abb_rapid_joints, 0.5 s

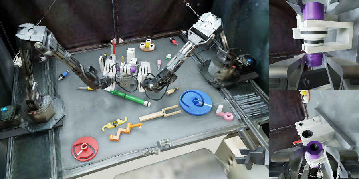R joints 15 35 6 -69 84 -125, 86 -11 90, 94 10 -33, -35 18 -92, 34. L joints -8 12 47 107 55 -63, 119 69 93, 70 -61 -36, -33 17 -93, 29. Camera -712 228 864, 64 -19 -74, -29 -96 0
T_ROB_R: MoveAbsJ [14.7,34.7,6.2,-69.2,84.0,-125.4], vmax, fine, tool0;
T_ROB_R: g_MoveTo 33.7;
T_ROB_L: MoveAbsJ [-8.3,12.2,46.8,106.6,54.9,-62.9], vmax, fine, tool0;
T_ROB_L: g_MoveTo 29.5;

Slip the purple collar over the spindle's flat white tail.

T_ROB_R: MoveAbsJ [14.6,34.7,6.2,-69.2,84.0,-125.4], vmax, fine, tool0;
T_ROB_R: g_MoveTo 28.8;
T_ROB_L: MoveAbsJ [-8.5,12.7,45.9,106.2,54.9,-62.3], vmax, fine, tool0;
T_ROB_L: g_MoveTo 24.3;
